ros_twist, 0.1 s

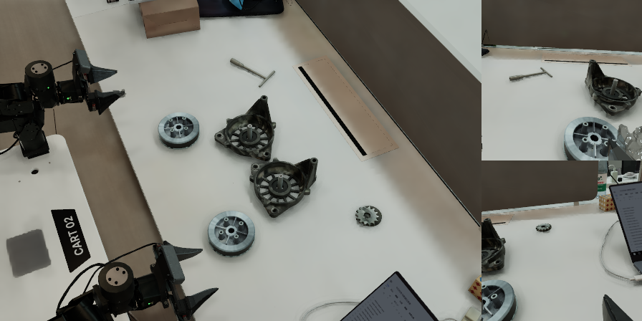R 248 -297 152, 99 -4 -10, -5 -99 -10, 85. L 245 280 161, 99 -8 -9, -7 -99 7, 85. Camera 96 -806 1182, 26 56 -79, 91 -42 0

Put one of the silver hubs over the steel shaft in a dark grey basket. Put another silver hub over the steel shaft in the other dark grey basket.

right_twist: {linear: {x: 0.062, y: 0.081, z: -0.040}, angular: {x: -0.08, y: 0.45, z: 0.05}}
right_gripper: {position: 0.078}
left_twist: {linear: {x: 0.060, y: -0.050, z: -0.039}, angular: {x: -0.05, y: 0.36, z: 0.22}}
left_gripper: {position: 0.078}
